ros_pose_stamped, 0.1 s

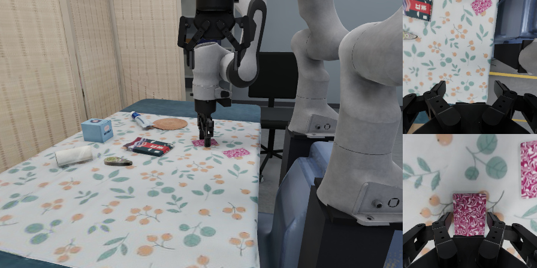R 389 -57 14, 0 0 -100, -40 92 -1, 62. L 326 259 307, 0 2 -100, -100 0 0, 85. Camera 258 839 371, 15 -93 -35, -99 -16 0
right_pose: {position: {x: 0.3893, y: -0.0565, z: 0.0138}, orientation: {x: -0.204, y: 0.979, z: -0.002, w: 0.002}}
right_gripper: {position: 0.0624}
left_pose: {position: {x: 0.3262, y: 0.2591, z: 0.3074}, orientation: {x: -0.708, y: 0.706, z: 0.009, w: 0.007}}
left_gripper: {position: 0.0850}

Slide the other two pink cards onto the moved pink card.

right_pose: {position: {x: 0.3892, y: -0.0564, z: 0.0134}, orientation: {x: -0.205, y: 0.979, z: -0.002, w: 0.002}}
right_gripper: {position: 0.0426}
